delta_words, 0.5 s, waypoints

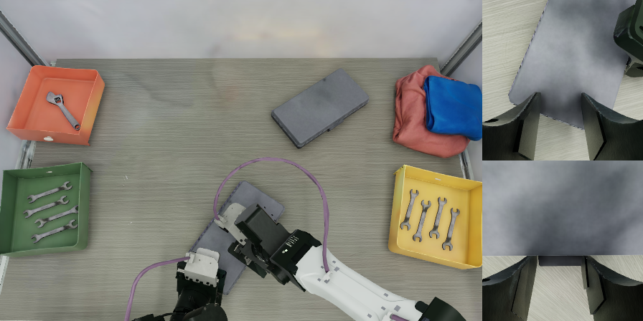R 45 836 103, -30 93 21, 57 0 82, 48. L -73 805 66, 23 53 81, 97 -3 -25, 45. Camera 863, 0 93 37, 100 0 0

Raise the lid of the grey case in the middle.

R right 4 down 3 near 3 tipnear 1 cw 1 tipright 1 close 2 L left 30 up 32 near 28 tipnear 4 tipleft 4 close 1
